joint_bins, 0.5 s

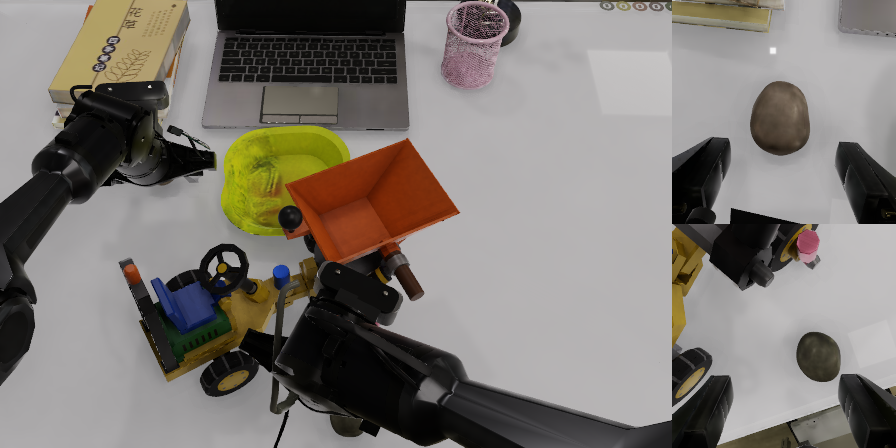R joints 52 99 -69 -15 50 90, 251 -30 85, 26 2 -97, -42 -90 -13, 68. L joints -16 140 -117 13 50 -26, 555 183 37, 45 4 -89, 3 -100 -3, 67. Camera 6 -37 726, 56 -1 -83, -1 -100 0

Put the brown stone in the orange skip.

131 134 134 125 124 142 195 129 129 127 126 128 130 195
